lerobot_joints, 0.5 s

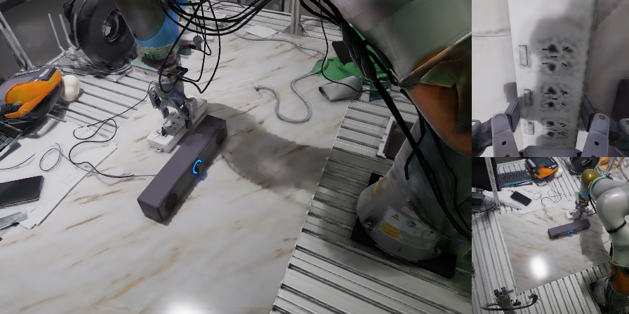R joints 4 52 -13 -76 13 54 78, 627 -42 17, 0 0 -100, -100 -2 0, 71. Camera 118 495 654, 34 -57 -74, -88 -47 -5
{"j1.pos": 3.8, "j2.pos": 51.8, "j3.pos": -12.6, "j4.pos": -76.3, "j5.pos": 12.7, "j6.pos": 53.6, "j7.pos": 78.4, "grip.pos": 81}

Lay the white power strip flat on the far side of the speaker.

{"j1.pos": 3.8, "j2.pos": 51.2, "j3.pos": -12.7, "j4.pos": -76.2, "j5.pos": 12.6, "j6.pos": 54.2, "j7.pos": 78.8, "grip.pos": 99}
